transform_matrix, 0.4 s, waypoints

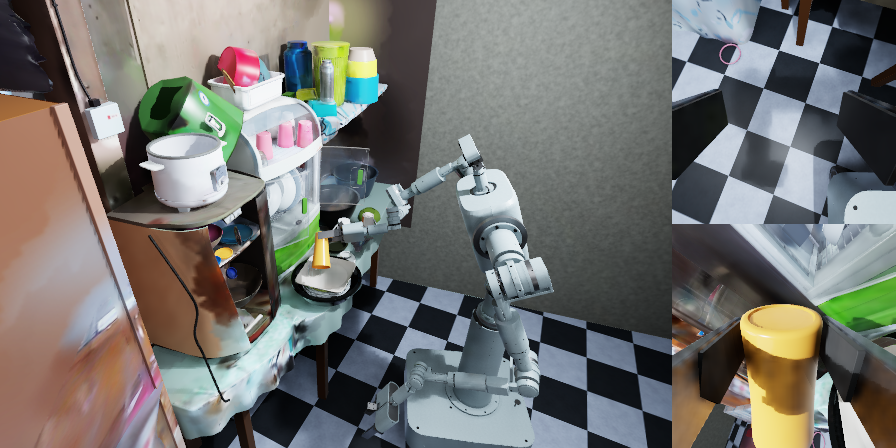R 701 -60 309, 97 18 -14, 2 -66 -75, 58. L 460 406 -212, 51 1 -86, -1 -100 -2, 88. Base. Camera 461 1327 1238, 11 -85 -52, -99 -13 0
right matrix: 0.228 0.022 0.973 0.701 -0.724 -0.664 0.185 -0.060 0.651 -0.747 -0.135 0.309; gripper: 0.058
left matrix: 0.863 -0.014 0.505 0.460 -0.022 -1.000 0.010 0.406 0.505 -0.020 -0.863 -0.212; gripper: 0.088
base: 0.000 0.000 0.000

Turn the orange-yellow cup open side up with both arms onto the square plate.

right matrix: 0.107 -0.130 0.986 0.736 -0.980 -0.181 0.083 -0.116 0.168 -0.975 -0.147 0.337; gripper: 0.053
left matrix: 0.863 -0.015 0.504 0.460 -0.023 -1.000 0.010 0.406 0.504 -0.020 -0.863 -0.212
